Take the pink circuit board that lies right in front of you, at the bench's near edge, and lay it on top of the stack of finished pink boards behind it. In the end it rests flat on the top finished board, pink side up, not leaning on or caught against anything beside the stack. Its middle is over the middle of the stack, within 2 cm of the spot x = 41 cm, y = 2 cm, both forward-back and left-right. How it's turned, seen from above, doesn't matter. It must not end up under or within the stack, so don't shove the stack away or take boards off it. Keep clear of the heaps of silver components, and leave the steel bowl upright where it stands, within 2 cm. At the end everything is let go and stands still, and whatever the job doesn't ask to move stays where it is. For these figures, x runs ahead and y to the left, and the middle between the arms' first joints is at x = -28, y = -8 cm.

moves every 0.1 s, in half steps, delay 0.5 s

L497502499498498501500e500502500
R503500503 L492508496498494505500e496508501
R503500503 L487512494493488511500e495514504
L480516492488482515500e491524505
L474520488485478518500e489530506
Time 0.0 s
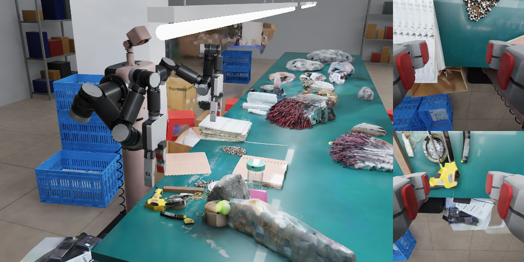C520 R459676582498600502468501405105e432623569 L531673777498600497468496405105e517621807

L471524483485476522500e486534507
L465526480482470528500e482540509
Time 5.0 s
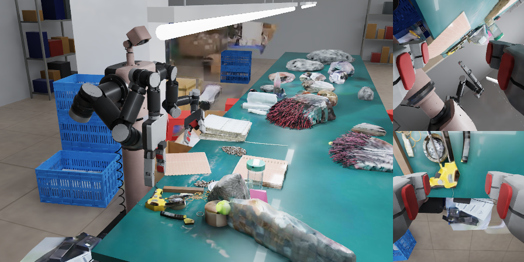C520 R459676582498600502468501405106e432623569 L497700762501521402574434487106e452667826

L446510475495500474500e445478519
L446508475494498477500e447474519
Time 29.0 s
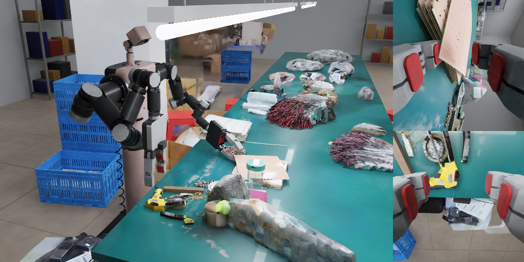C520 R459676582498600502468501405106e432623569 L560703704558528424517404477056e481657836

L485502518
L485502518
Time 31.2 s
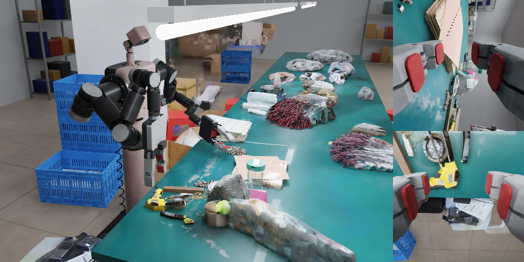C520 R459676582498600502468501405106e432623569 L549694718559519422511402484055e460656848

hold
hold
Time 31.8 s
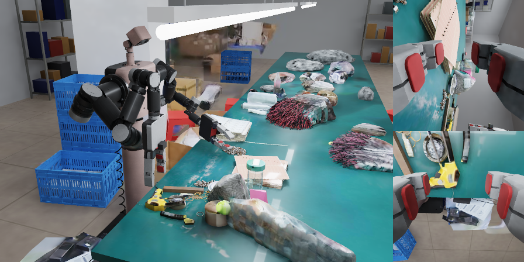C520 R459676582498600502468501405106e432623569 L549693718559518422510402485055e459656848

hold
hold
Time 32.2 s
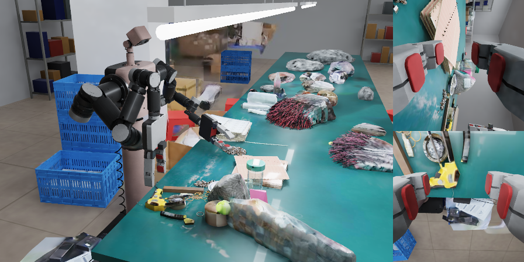C520 R459676582498600502468501405106e432623569 L549693718559518422510402485055e459656848

done
